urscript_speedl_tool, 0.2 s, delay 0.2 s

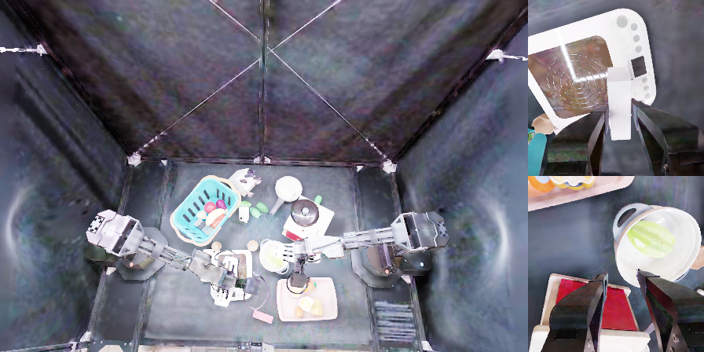R 120 1118 209, -17 98 2, -98 -17 11, 27. L -109 1114 118, 4 100 2, -18 2 -98, 20. Camera 1225, 1 90 44, 100 -2 0

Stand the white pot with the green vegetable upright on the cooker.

speedl(in_tool([0.002, -0.001, 0.002, 0.00, 0.00, 0.00]), a=5) # right
rq_move(141) # right
speedl(in_tool([0.027, 0.034, -0.001, -0.05, 0.00, 0.98]), a=5) # left
rq_move(255) # left
